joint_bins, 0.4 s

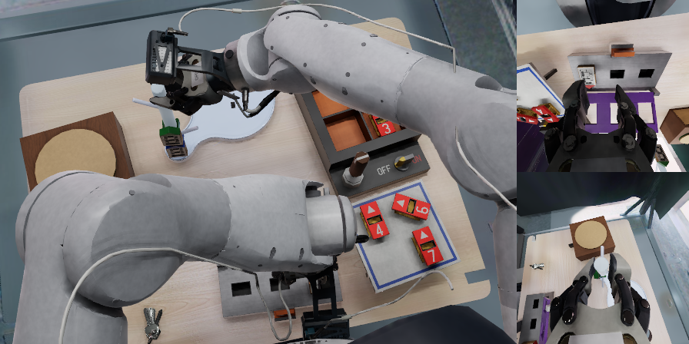R joints 17 -86 -54 -61 22 -37 -5, 550 112 243, 17 85 -50, 98 -19 0, 22. L joints -23 -105 41 -95 72 -40 13, 246 -60 93, -13 1 -99, 8 100 0, 47. Camera 128 39 1029, 32 -7 -95, -21 -98 0

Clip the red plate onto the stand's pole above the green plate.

128 128 128 128 128 128 128 0 142 116 132 156 136 125 153 95
